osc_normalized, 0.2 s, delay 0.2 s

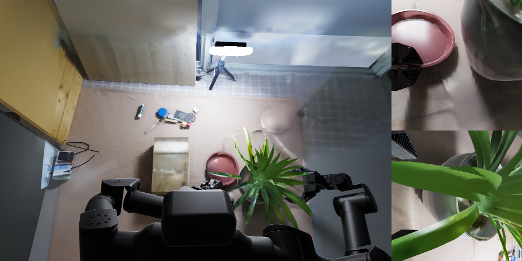R 279 -370 80, -1 73 -68, 100 1 0, 108. L 270 -103 30, 39 -41 -82, -86 15 -48, 8. Camera 44 -1 1245, 37 1 -93, 6 -100 1

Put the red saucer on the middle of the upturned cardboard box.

[0.000, 0.000, 0.000, 0.000, 0.000, 0.000, -1.00, 0.003, 0.038, 0.116, 0.000, 0.000, 0.000, 1.00]
